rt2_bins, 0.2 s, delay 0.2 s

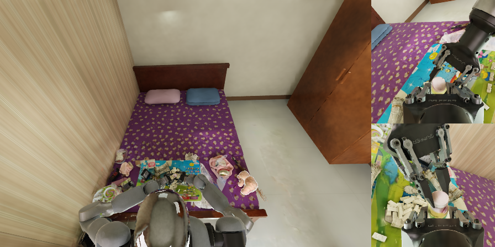R 522 29 341, 50 66 -56, 85 -24 47, 43. L 500 28 381, 58 -49 -65, -81 -45 -38, 32. Camera -95 -66 1607, 70 -2 -72, -6 -100 -3

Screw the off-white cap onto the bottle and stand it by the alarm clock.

0 128 129 128 128 128 128 162 128 128 128 145 125 95 255
